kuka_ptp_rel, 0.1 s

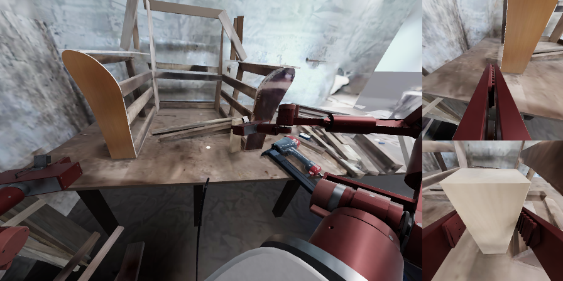R joints 79 24 -67 -120 46 48 77, 551 -572 178, 91 -18 -38, -18 -98 4, 53. L joints 44 97 -58 -108 6 73 -19, 657 153 172, 91 -32 -25, -33 -95 0, 0. Base. Head -36 33. Camera 86 -31 508, 67 -52 -53, -58 -81 6

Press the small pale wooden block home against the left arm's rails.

R: PTP_REL {A1 -0.17, A2 -0.16, A3 0.03, A4 0.02, A5 -0.43, A6 -0.13, A7 0.04}
R: GRIP(11.7)
